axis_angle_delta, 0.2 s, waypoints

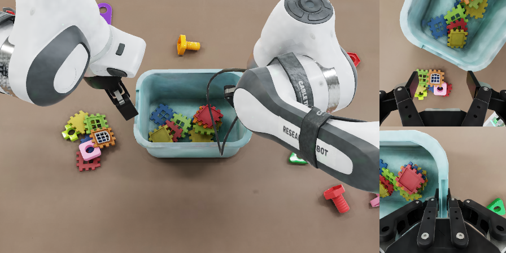R 507 -110 100, -1 12 -99, 6 -99 -12, 14. L 481 150 165, 0 -14 -99, -84 -53 8, 76. Camera 150 0 856, 38 2 -93, 6 -100 1

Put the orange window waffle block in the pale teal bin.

right position: 0.0 0.0 0.0; gripper: 0.0
left position: -2.1 5.0 0.4; rotation: -0.56 -0.43 -0.71 3.5; gripper: 7.7
